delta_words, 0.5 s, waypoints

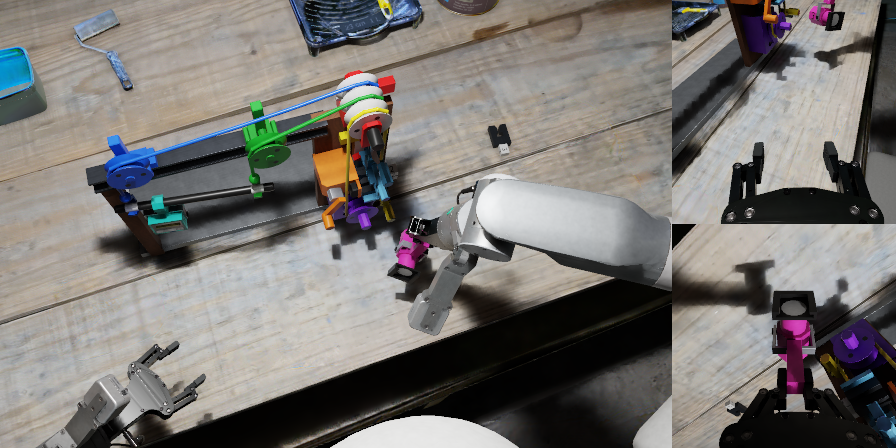R 135 879 345, -17 95 27, -93 -24 27, 14. L -221 909 159, 67 34 66, 67 9 -74, 55. Camera 1067, 0 92 39, 100 0 0

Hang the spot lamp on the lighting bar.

R left 54 up 18 near 35 cw 4 tipleft 3 close 14 L right 34 up 5 away 14 tipaway 10 ccw 3 tipright 1 open 1
